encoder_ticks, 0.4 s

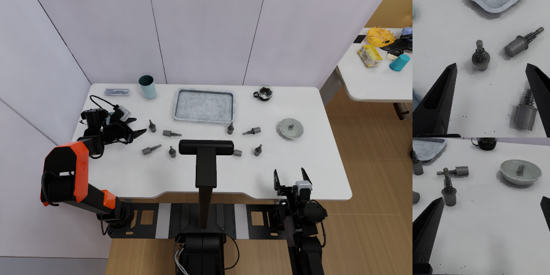R joints 0 -1 0 1 2 -4, 126 -323 121, 100 4 -6, 4 -100 6, 94. L joints 6 82 -34 -11 -41 32, 317 253 122, 63 -58 -52, -69 -73 -3, 65. Camera -163 -8 873, 49 -1 -87, 1 -100 2
2049,2033,2043,2064,2074,2006,94,2114,2983,1660,1919,1577,2407,65

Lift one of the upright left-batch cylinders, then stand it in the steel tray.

2049,2033,2043,2064,2074,2006,94,2117,3040,1649,1891,1563,2413,65
